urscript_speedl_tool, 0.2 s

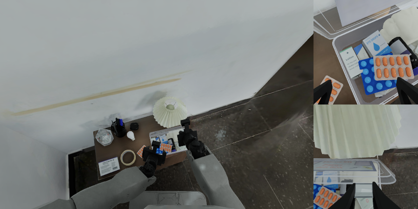R 137 831 310, -15 71 69, 97 -1 23, 22. L -14 928 238, 18 67 72, 97 2 -26, 84. Base. Camera 1020, -1 86 51, 100 1 0

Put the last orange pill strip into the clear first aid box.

speedl(in_tool([0.000, 0.000, 0.000, 0.00, 0.00, 0.00]), a=5) # right
rq_move(205) # right
speedl(in_tool([-0.029, 0.004, -0.047, -0.23, -0.09, 0.08]), a=5) # left
rq_move(15) # left
set_base([0.000, 0.000, 0.00])
